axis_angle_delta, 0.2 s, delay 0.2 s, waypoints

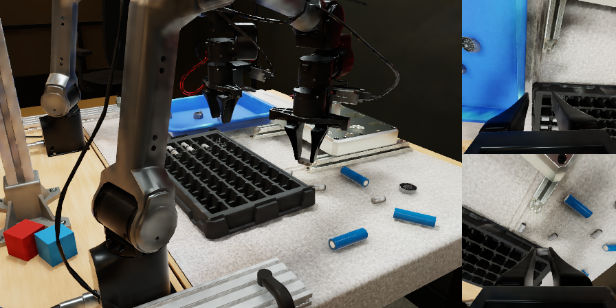R 361 -163 70, 1 -1 -100, 55 -84 1, 23. L 331 122 69, 1 1 -100, 9 -100 -1, 40. Camera -100 -707 375, 44 80 -40, 87 -48 0

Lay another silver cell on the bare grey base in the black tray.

right position: -0.4 14.8 0.8; rotation: 0.07 -0.01 -1.00 16.7; gripper: 1.6
left position: 6.3 7.8 0.9; rotation: 0.05 -0.82 0.57 1.0; gripper: 4.1
